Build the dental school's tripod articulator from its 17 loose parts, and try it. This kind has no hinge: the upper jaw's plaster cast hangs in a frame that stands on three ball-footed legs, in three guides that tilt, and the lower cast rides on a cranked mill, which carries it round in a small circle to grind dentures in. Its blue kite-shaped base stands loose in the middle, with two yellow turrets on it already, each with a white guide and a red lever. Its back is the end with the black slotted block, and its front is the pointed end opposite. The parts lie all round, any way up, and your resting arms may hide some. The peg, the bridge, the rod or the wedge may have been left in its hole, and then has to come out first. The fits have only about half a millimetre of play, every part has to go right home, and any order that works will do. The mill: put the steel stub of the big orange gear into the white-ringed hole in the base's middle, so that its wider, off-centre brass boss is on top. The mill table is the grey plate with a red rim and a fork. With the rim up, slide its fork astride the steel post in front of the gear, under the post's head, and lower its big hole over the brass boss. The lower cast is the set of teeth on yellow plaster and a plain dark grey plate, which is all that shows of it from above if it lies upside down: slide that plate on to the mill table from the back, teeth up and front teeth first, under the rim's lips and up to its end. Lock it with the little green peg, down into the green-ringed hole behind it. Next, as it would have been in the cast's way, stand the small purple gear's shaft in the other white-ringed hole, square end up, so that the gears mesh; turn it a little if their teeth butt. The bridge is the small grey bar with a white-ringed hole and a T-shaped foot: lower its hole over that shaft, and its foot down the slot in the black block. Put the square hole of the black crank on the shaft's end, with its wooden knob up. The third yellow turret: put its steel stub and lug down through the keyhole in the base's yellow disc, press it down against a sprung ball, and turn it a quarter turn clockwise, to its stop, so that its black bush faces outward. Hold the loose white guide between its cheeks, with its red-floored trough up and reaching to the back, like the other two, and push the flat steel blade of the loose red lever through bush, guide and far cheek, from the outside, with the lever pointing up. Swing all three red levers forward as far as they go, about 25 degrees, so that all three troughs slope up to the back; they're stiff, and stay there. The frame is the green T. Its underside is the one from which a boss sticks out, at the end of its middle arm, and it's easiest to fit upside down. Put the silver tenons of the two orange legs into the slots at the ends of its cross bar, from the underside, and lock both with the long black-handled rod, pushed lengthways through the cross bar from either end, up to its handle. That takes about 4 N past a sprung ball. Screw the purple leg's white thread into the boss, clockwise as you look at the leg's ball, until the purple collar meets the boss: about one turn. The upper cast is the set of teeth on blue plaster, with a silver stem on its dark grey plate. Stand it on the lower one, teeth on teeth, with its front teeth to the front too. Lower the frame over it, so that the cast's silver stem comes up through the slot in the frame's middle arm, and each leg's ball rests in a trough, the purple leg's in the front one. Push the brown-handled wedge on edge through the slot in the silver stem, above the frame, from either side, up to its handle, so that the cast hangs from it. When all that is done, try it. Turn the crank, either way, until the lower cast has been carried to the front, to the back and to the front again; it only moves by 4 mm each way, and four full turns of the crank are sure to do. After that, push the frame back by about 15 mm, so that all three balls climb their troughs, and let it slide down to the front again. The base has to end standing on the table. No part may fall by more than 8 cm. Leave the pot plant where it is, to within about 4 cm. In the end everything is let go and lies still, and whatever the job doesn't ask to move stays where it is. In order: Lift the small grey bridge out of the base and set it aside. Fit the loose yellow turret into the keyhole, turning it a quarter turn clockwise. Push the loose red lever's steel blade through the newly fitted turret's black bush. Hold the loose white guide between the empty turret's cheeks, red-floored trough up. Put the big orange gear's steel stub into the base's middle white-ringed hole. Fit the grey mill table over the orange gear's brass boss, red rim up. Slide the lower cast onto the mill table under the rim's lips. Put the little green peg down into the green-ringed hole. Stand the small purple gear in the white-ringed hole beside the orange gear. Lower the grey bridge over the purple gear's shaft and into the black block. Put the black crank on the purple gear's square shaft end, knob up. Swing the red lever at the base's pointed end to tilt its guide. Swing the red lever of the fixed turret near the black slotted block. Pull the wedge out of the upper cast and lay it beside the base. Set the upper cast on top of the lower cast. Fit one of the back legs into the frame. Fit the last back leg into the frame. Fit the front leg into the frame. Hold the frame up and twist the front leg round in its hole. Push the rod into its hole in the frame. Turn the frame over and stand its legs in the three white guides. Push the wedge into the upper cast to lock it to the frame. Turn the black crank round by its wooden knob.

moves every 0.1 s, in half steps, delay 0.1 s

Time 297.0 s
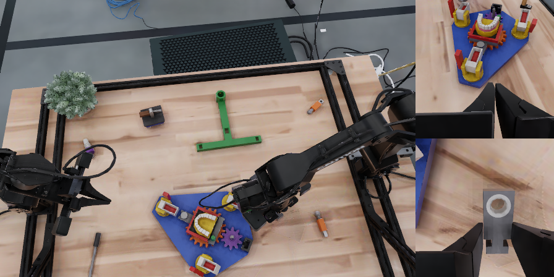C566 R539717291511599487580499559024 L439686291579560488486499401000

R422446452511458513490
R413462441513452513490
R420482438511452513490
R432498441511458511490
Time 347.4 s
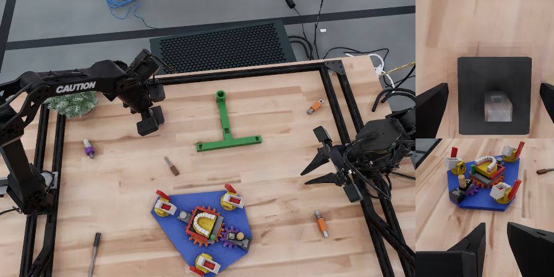C566 R552685302421555475470500595019 L455719365526596508529500404077

L502510500
L502510500
L500506500500500502472
L500502500500500502472
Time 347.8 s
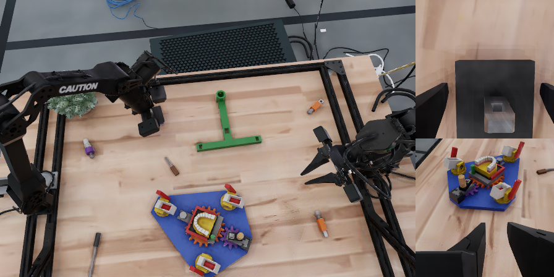C566 R552685302421555475470500595019 L455721365526596508529500404072

L500502500500500500482
L500500500500500500491
L498502500500500500491
L500500500500500500491
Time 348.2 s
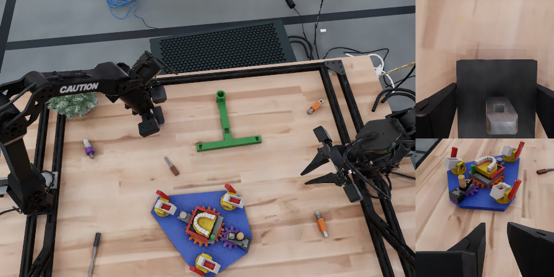C566 R552685302421555475470500595019 L455721365525596508529500404059

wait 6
L500492500
L500484500
L507472491498496502490
L516460482498494502490
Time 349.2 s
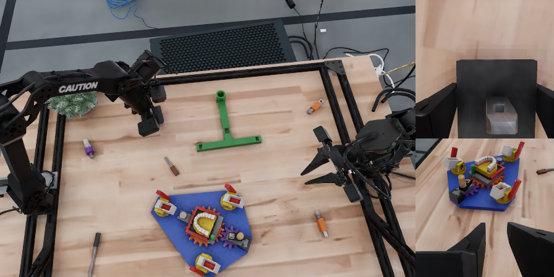C566 R552685302421555475470500595019 L455719365525597507529500404059

L531454455496484504490
L543454436493476505490
L553458409491468507490
L555464391493464509490
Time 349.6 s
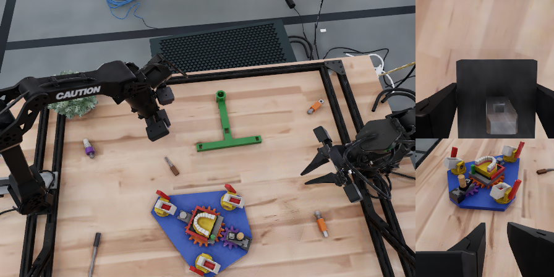C566 R552685302421555475470500595019 L462711355520598506541498409059

L554464383495460510490
L552464383497458508490
L556468385502458504490
L560474387504460502490
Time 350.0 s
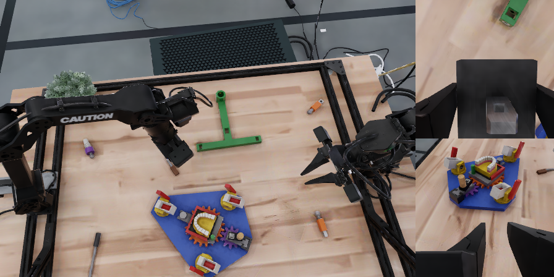C566 R552685302421555475470500595019 L473704332512599509564499423059

L566480386504462498490
L568486388504464498490
L562492382506466497490
L555494377509466493490
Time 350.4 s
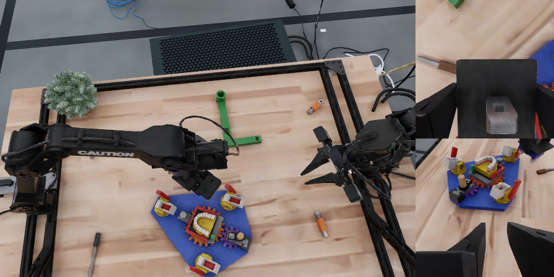C566 R552685302421555475470500595019 L486701309508598516581502442059

L540496387507472493490
L530496399505476492490
L517498431503484494490
L511498453503488494490
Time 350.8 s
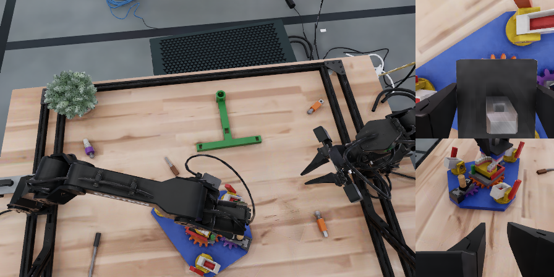C566 R552685302421555475470500595019 L494701288509597523591501458059

L504500480502494496490
L501498494
hold
hold
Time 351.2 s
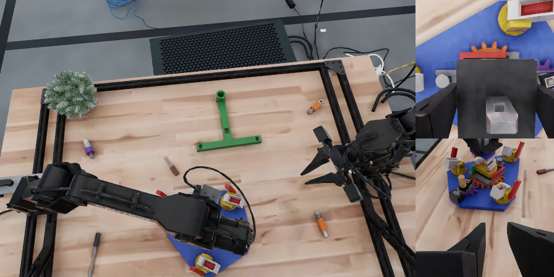C566 R552685302421555475470500595019 L495701284510596525592500462059

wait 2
L500500500
L502502500
L500506502
L500510502
L500508502
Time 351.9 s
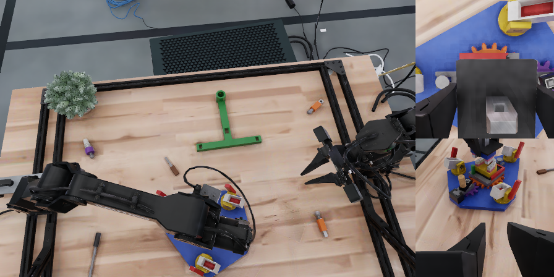C566 R552685302421555475470500595019 L495701284510596525592500462059

L500508502
L500508500
L500510502
L500506500
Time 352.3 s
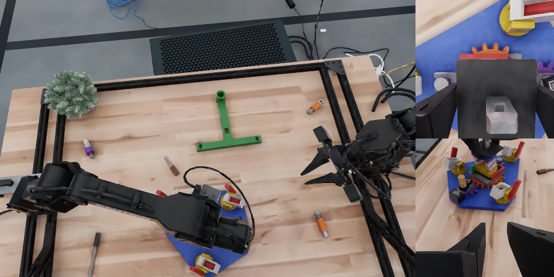C566 R552685302421555475470500595019 L495703284510596525592500462059

L500508500
L500510500
L500508500
L500504500
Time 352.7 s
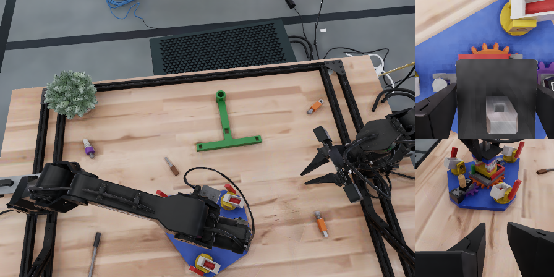C566 R552685302421555475470500595019 L495704284511596525592500462059

L500506500
L500506500
hold
L500506500
L500506500
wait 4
L500504500500502500514
L500506500500502500510
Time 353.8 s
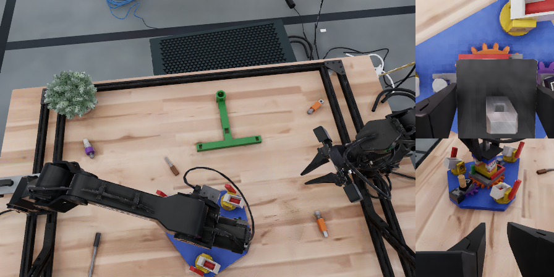C566 R552685302421555475470500595019 L495704284511596525592499461060

L500506500500500500507
hold
hold
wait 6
R500508498493502493513 L498492498
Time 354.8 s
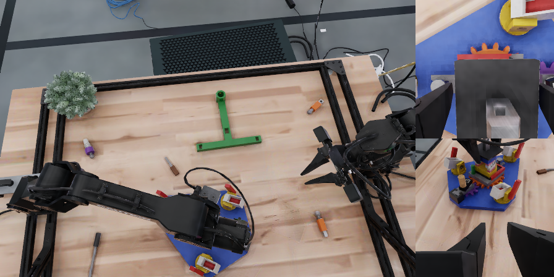C566 R552685302421555475470500595019 L495705284511596525592500461069

R503514494487504487513 L498484496
R507526489477512474509 L495464493498502500500
R510534483470516463500 L491448491498506498500
R514540481462524454500 L476424498497518494500
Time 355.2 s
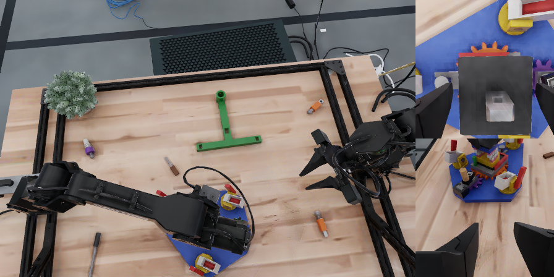C566 R553689301427562472476514596031 L494700284511596524592499460069

R516542482461528450500 L464410500495528489500
R518540484463530448500 L441402510496544481500
R520538484467530450500 L422404516496554478500
R522534484469532451500 L401420522501562470500
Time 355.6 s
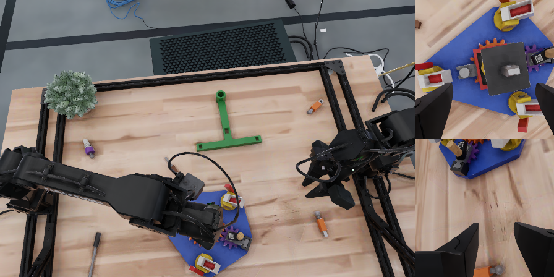C566 R556697298445577467504542591031 L485682284525595517580490441069

R522532484471534451500 L389432523505566466500
R522530484475536449500 L377462522512568461500
R522528484477538451500 L373480519519572456500
R523526486479540452500 L380520516527570452500
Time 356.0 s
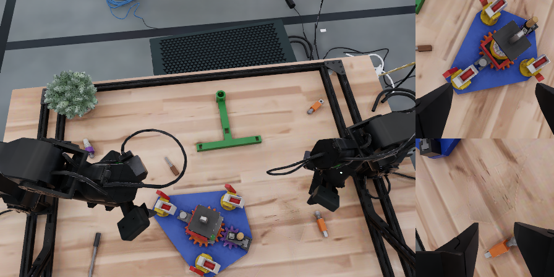C566 R560704295467587463542549576031 L462670289552585503541478411069

R523524486479540450500 L388546511533566449500
R523520486483540448500 L419566504533552455500
R523518486485540450500 L446572501528540463500
R523518488487542450500 L474554499516522478500
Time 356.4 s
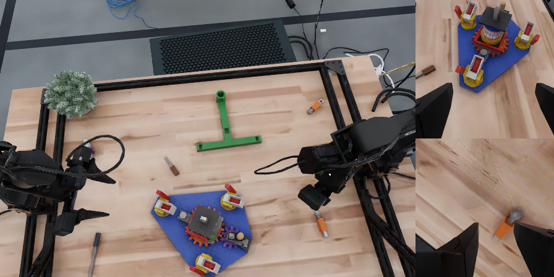C566 R565709293487590458576536554031 L442678291576565491495493400069

R523516488489542449500 L488544499509510489500
R519510488492536455500 L496518498503504494500
R517508490494532461500 L498508502
R511506493497522474500
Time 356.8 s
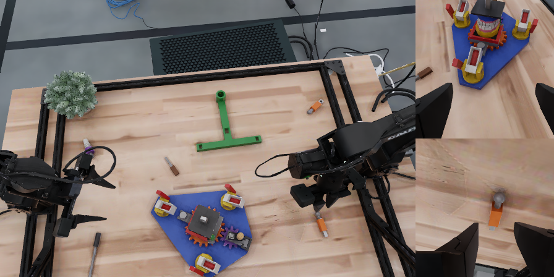C566 R569713291505589454595509528031 L440686290580560489487499401069

R507504495498516482500
R502500498499508492500
hold
hold
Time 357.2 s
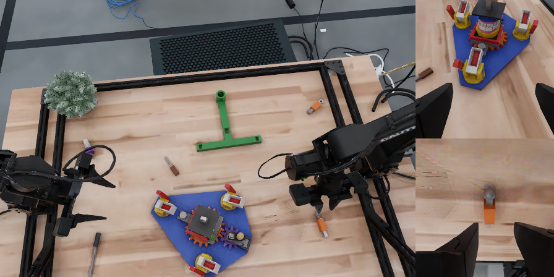C566 R571713291510587452598499519031 L440686291580559489487499401069

hold
hold
R498506496
R499510492
R499516488498498500500
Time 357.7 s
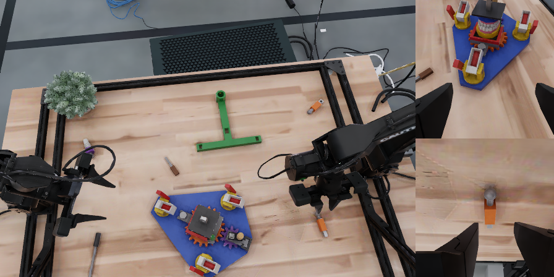C566 R571714290510587452598499519031 L440686290580559489487499401069

R499518486
R499518486
R501512490
R501512492
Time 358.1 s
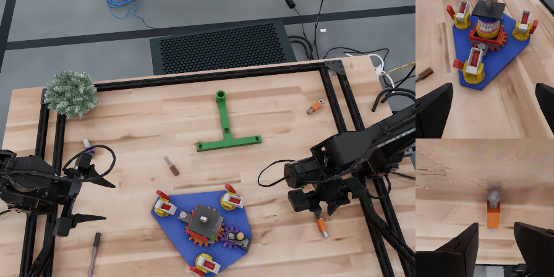C566 R571717287511587452598499520031 L440686290580559489487499401069

R501512492
R503514492
R501512492
R501510494498500500500
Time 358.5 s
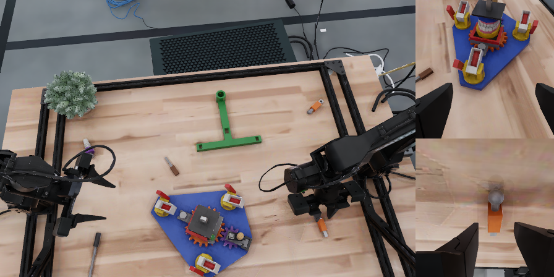C566 R571719286511587452598499520031 L440686290580559489487499401069

R501508494
R501510494
R500508496
R500506496
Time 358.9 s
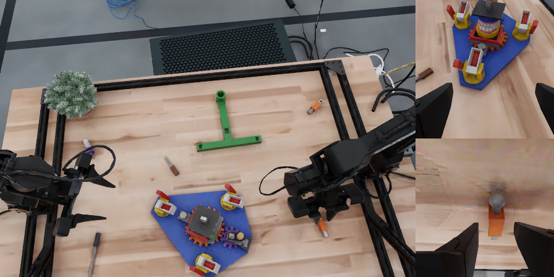C566 R571721285511587451598499520031 L440686291580559489487499401069

R502508496
R503510494
R500510496
R501508494
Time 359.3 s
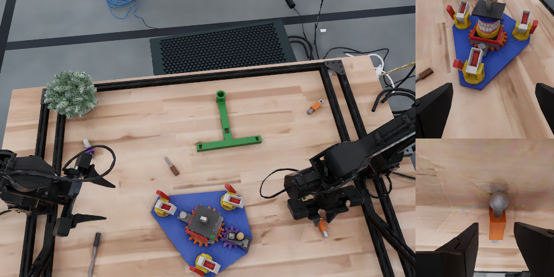C566 R571723284511586451598499520031 L440686291580559489487499401069

R502508496
R502506498
R500506498
R500508496
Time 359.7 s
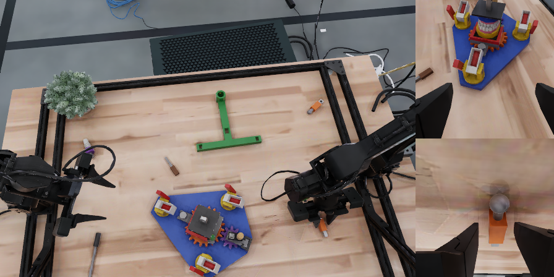C566 R571724283511586451598499520031 L440686291580559489487499401069

R500506496
R500502498500500500475
R500500500500500500475
R502502502500500500485
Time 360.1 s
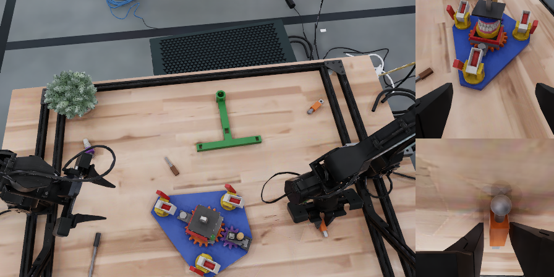C566 R571725282511586451598499520018 L440686291580559489487499401069

R502502502500500500494
R502500500500500500494
R500500500500500500494
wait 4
R500494500
R500486500
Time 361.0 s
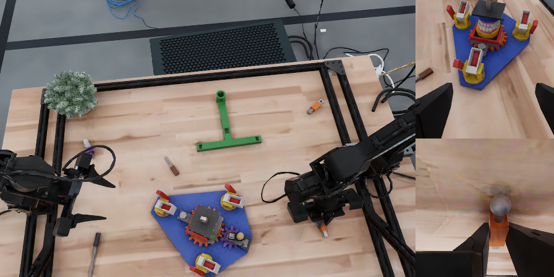C566 R571725282511586451598499520014 L440686291580559489487499401069

R493476505504500500490
R489470511510502503490
R475474530521504506490
R465478545533506509490
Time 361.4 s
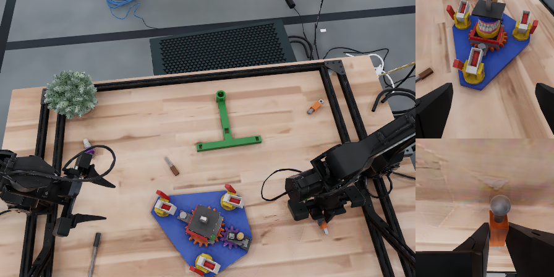C566 R570720284510589455598499520014 L440686291580559489487499401069

R453484566547508513490
R448490581555508516490
R441484590561508516490
R440476592561508514490
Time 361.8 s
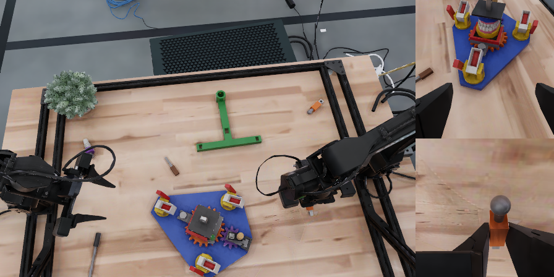C566 R561717298500599486599502516014 L440686291580559489487499401069

R431466585559506514490
R424462579555506512490
R405460563549504511490
R396464554545504511490
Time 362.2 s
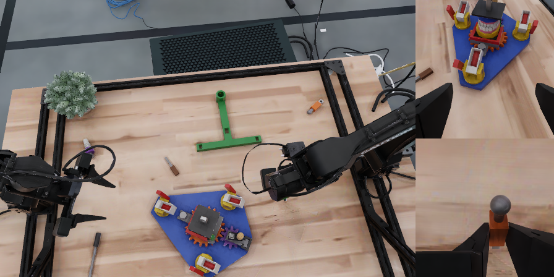C566 R546711315492596526599505514014 L440686290580559489487499401069

R383470548541502508490
R379476546540502506490
R376484550542502506490
R378488550542504504490
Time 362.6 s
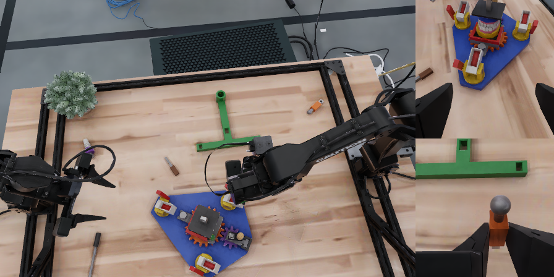C566 R523706324487584553599506514014 L440686290580559489487499401069

R380496556544504504490
R384502557546504503490
R402510554542504500490
R415510546536502502490
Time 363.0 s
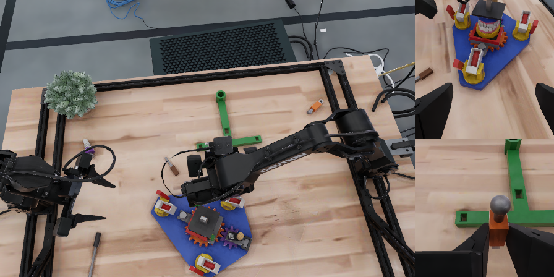C566 R500706335487564576599504514014 L440686290580559489487499401069

R444510535526502501490
R463506524518502500490
R483504510508502501490
R494500501
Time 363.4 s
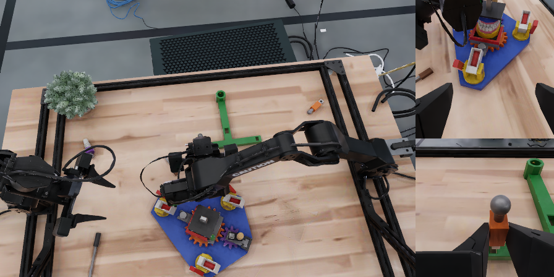C566 R490709341488550586599501514014 L440686290580559489487499401069

R500500500
hold
hold
hold
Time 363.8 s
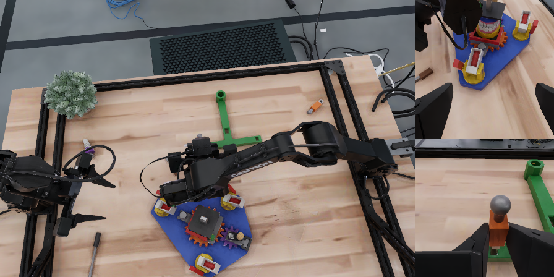C566 R489709342488550586599500514014 L440686290580559489487499401069

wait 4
R500504500
R500508502
R500510502
R500512502
R500510502
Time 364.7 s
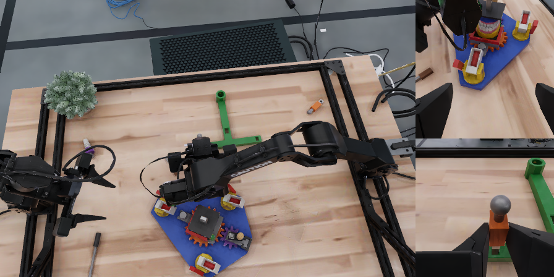C566 R489710342488550586599501513014 L440686290580559489487499401069

R500508502
R500510500
R500512502500502498490
R500512502
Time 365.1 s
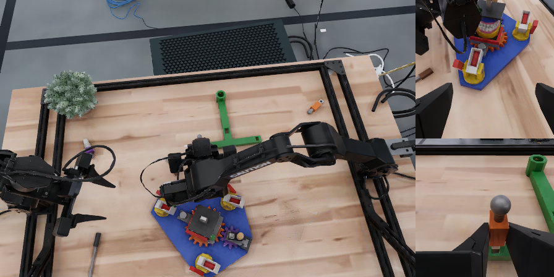C566 R489712342488550586599501513014 L440686290580559489487499401069

R498508502
R502504502
hold
hold
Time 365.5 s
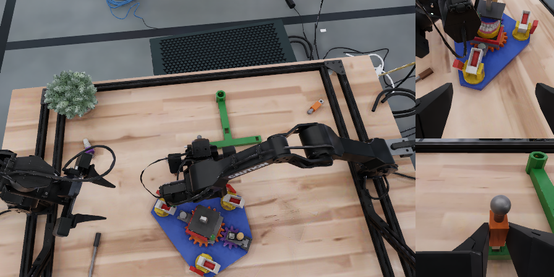C566 R489713342489550586599501513014 L440686290580559489487499401069

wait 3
R500502500
R500504500
R500508500
R500510502
R500510502500500498490
R500510500
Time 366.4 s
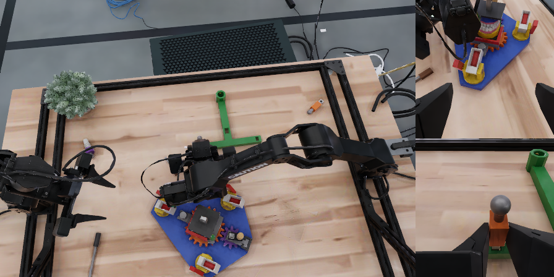C566 R489714342489550586599500513014 L440686290580559489487499401069

R500510500
R498510500
R498510500
R500506500
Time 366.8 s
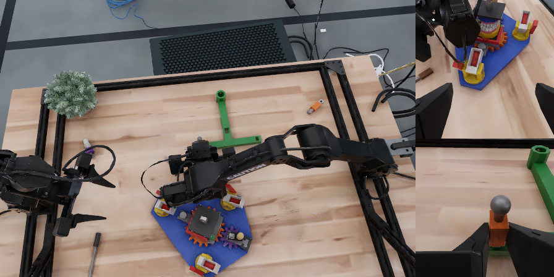C566 R489716342489550586599499513014 L440686290580559489487499401069

R500506500
R500508500
R500510500
R500508500
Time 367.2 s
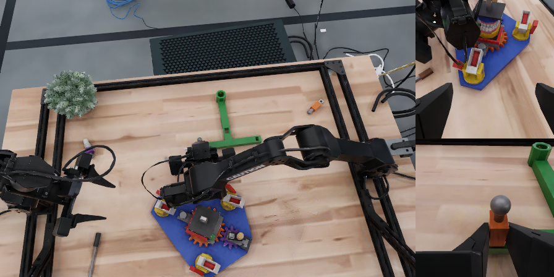C566 R489718342489550586599500513014 L440686290580559489487499401069

R500506500
R500506500
R500504500
R500504500
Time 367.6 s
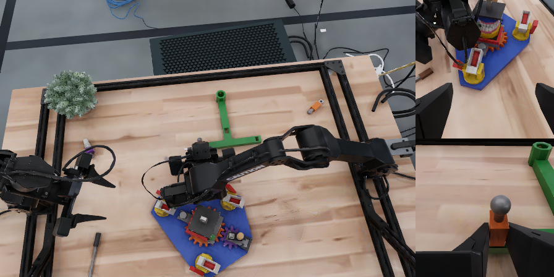C566 R489718342489549586599500513014 L440686290580559489487499401069

R502506500
R500504500
R500504500
R500502500500500500514
R502502500500500500510
R502504500500500498508
hold
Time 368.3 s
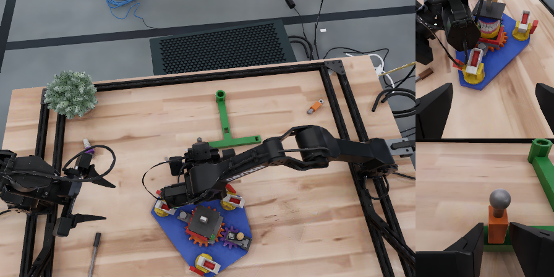C566 R489719342489550586599500513023 L440686290580559489487499401069

hold
hold
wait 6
R499496494
R499492486
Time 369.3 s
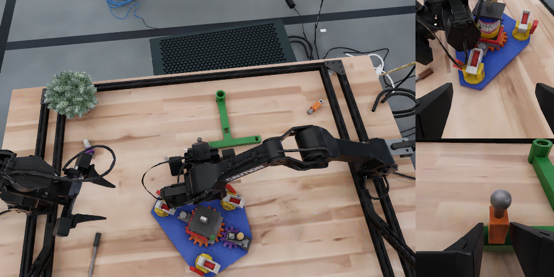C566 R489719342489550586599499513023 L440686290580559489487499401069

R503486472
R504480464
R504468456494498499500
R506460456490498497500
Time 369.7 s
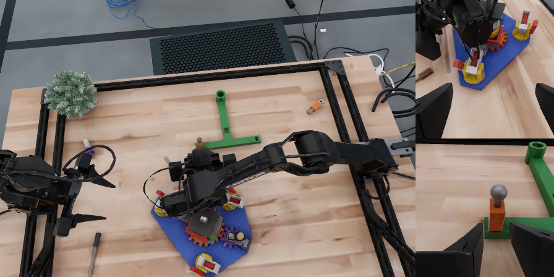C566 R490715337489550586599499513023 L440686290580559489487499401069

R509448475479494490513
R509436495469490485513
R520438524467476471509
R530442545468466461500
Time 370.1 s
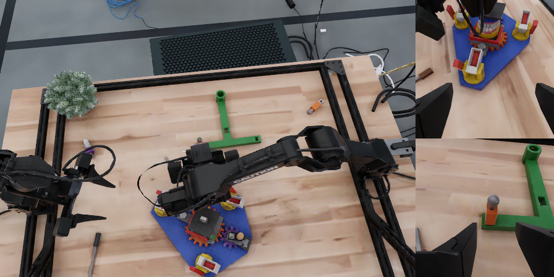C566 R492705333490564576598493519035 L440686290580559489487499401069

R550470565479456446500
R565492575490454437500
R586516579497452427500
R594524580500452424500
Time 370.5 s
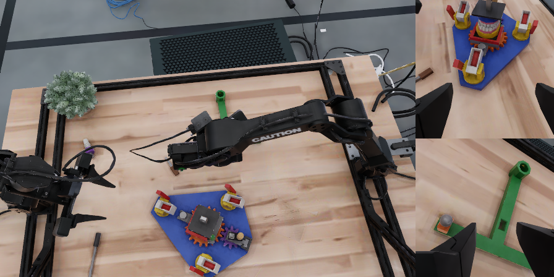C566 R502700346498576565579461548036 L440686290580559489487499401069

R605528575496452421500
R610530569492452419500
R615526558486452420500
R617526552480454422500
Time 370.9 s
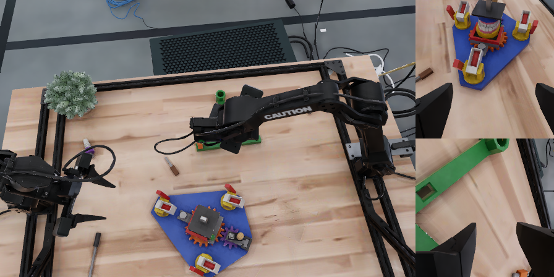C566 R524706360518575564528434570036 L440686290580559489487499401069

R620526542474454423500
R625526535469454425500
R626526523463454428500
R627524517461454430500
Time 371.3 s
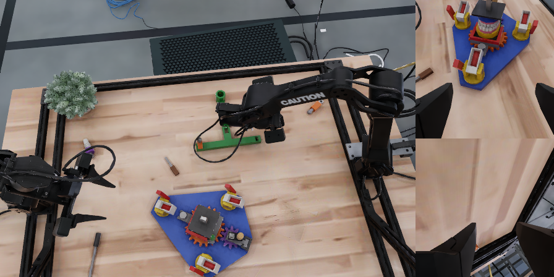C566 R549710368537573558471450582036 L440686290580559489487499401069

R612520507462462442500
R596518502465468450500
R566510499475478467500
R547506497482486478500
